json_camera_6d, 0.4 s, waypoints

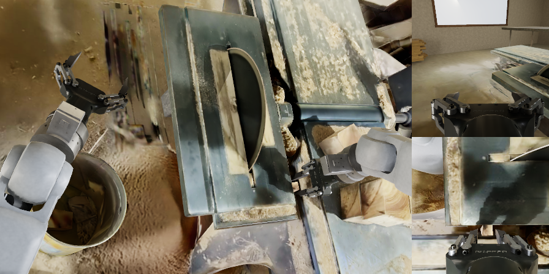R 236 131 1095, -42 33 85, -14 -94 30, 34. L -207 -147 847, 19 -70 69, 85 47 24, 102. Camera 860, 42 -33 -85
{"right": {"position": [0.236, 0.131, 1.095], "rotation": [-0.897, -0.003, -0.442, -0.142, -0.945, 0.295], "gripper": 0.034}, "left": {"position": [-0.207, -0.147, 0.847], "rotation": [0.489, -0.538, -0.687, 0.851, 0.467, 0.241], "gripper": 0.102}}

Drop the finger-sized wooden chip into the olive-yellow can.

{"right": {"position": [0.238, 0.128, 1.089], "rotation": [-0.895, -0.004, -0.446, -0.143, -0.945, 0.295], "gripper": 0.000}, "left": {"position": [-0.207, -0.147, 0.847], "rotation": [0.489, -0.538, -0.687, 0.851, 0.467, 0.241], "gripper": 0.102}}
